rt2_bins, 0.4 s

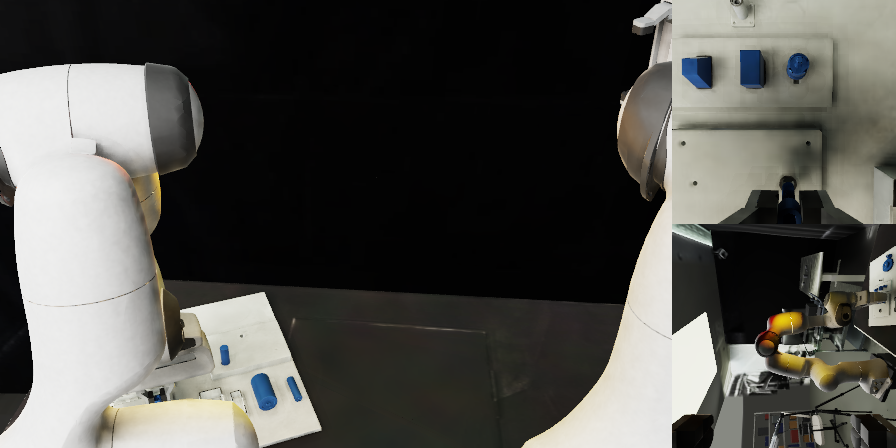R 401 -310 615, -40 91 -10, 4 -10 -99, 78. L 357 358 50, -2 -1 -100, 37 -93 0, 11. Camera -387 31 880, 84 3 -54, 4 -100 0

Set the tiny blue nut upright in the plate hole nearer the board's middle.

0 128 128 128 128 128 128 0 128 128 128 128 128 128 255
